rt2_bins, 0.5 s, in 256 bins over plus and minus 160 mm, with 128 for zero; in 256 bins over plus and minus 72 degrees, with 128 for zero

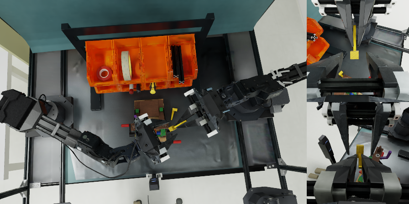R -126 -100 378, -35 85 -40, 92 38 0, 4. L -138 -69 366, 36 -85 -38, -92 -39 0, 41. Camera -198 -10 1043, 22 -1 -98, -8 -100 0

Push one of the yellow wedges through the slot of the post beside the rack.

0 128 128 128 128 128 128 255 128 127 127 128 128 128 72
